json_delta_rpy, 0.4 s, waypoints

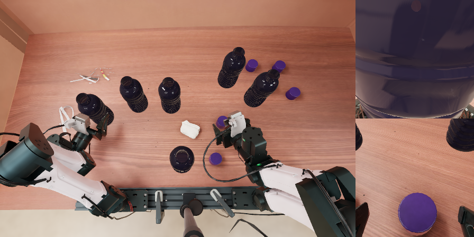R 275 -146 55, 80 31 -52, 36 -93 0, 91. L 317 346 74, 92 -37 -14, -37 -93 1, 75. Camera 58 28 787, 31 1 -95, -2 -100 -2

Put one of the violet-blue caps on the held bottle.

{"right": {"position": {"x": -1.4, "y": -2.0, "z": -2.1}, "rotation": {"roll": -0.2, "pitch": 0.4, "yaw": -0.5}}, "left": {"position": {"x": -0.1, "y": -0.2, "z": 0.1}, "rotation": {"roll": 0.0, "pitch": 0.0, "yaw": -0.1}, "grip": 0.76}}
